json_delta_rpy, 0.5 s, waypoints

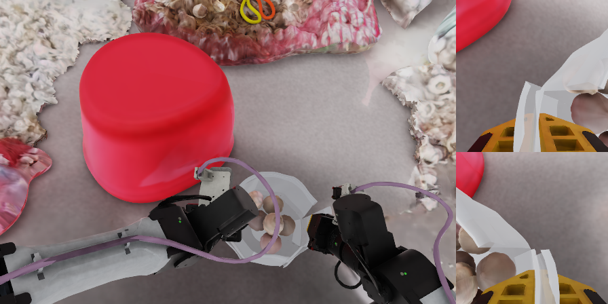R 206 -232 181, 59 13 -79, -16 -95 -28, 3. L 236 -43 175, 51 -31 -80, -16 -95 26, 3. Camera -4 5 870, 48 -8 -88, -4 -100 6

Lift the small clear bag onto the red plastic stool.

{"right": {"position": {"x": 3.1, "y": 6.0, "z": 86.1}, "rotation": {"roll": -0.2, "pitch": 0.3, "yaw": 0.1}, "grip": 0.00}, "left": {"position": {"x": 4.0, "y": 28.2, "z": 82.5}, "rotation": {"roll": 5.1, "pitch": 3.1, "yaw": -1.5}, "grip": 0.00}}
